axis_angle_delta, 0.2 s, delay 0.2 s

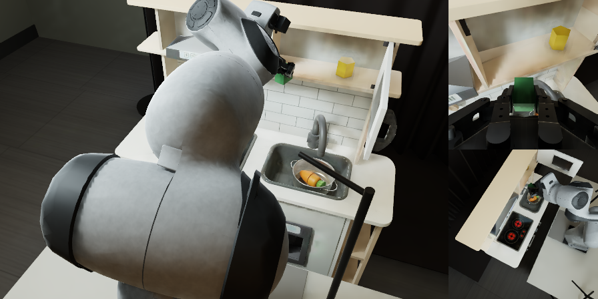R 427 -23 369, 70 -31 -64, -40 -92 1, 25. Camera -378 -174 822, 71 26 -66, 35 -94 0

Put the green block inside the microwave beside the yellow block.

position: 7.3 -4.8 0.6; rotation: 0.05 -0.36 0.93 2.1; gripper: 0.0
